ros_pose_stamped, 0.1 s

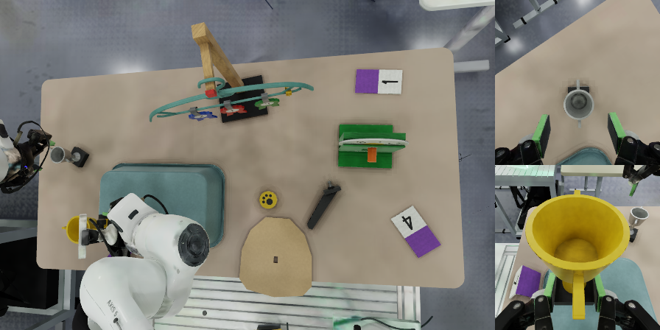R 360 266 163, 0 86 -51, 100 -1 -1, 47. L 532 472 146, 16 30 -94, 87 -49 0, 70. Camera 467 -210 860, 5 19 -98, 1 -98 -19
right_pose: {position: {x: 0.3601, y: 0.2659, z: 0.1631}, orientation: {x: -0.621, y: -0.610, z: -0.346, w: 0.351}}
right_gripper: {position: 0.0468}
left_pose: {position: {x: 0.5316, y: 0.4720, z: 0.1462}, orientation: {x: -0.851, y: -0.495, z: -0.148, w: 0.089}}
left_gripper: {position: 0.0702}

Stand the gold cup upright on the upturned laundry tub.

right_pose: {position: {x: 0.3613, y: 0.2834, z: 0.1548}, orientation: {x: -0.616, y: -0.608, z: -0.355, w: 0.353}}
right_gripper: {position: 0.0067}
left_pose: {position: {x: 0.5316, y: 0.4719, z: 0.1460}, orientation: {x: -0.851, y: -0.496, z: -0.148, w: 0.089}}
left_gripper: {position: 0.0708}
